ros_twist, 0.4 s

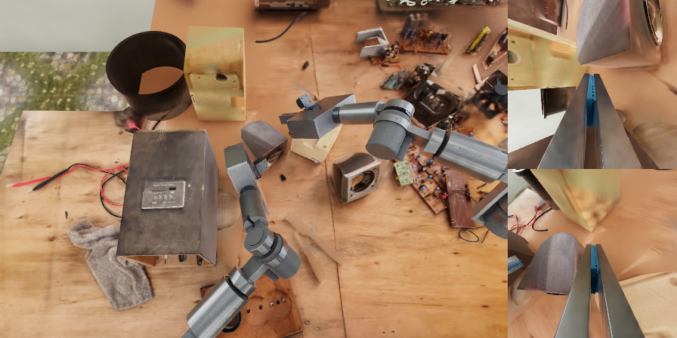R 608 -65 115, 53 48 -70, 43 -86 -27, 0. L 543 70 107, 81 -8 -58, -58 -17 -79, 0. Base. Camera 212 123 803, 38 -10 -92, -26 -97 -1

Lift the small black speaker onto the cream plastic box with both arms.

right_twist: {linear: {x: 0.003, y: 0.001, z: -0.038}, angular: {x: 0.00, y: 0.00, z: 0.00}}
right_gripper: {position: 0.000}
left_twist: {linear: {x: 0.005, y: 0.001, z: -0.037}, angular: {x: -0.01, y: 0.00, z: 0.01}}
left_gripper: {position: 0.000}
cmd_vel: {linear: {x: 0.000, y: 0.000}, angular: {z: 0.000}}
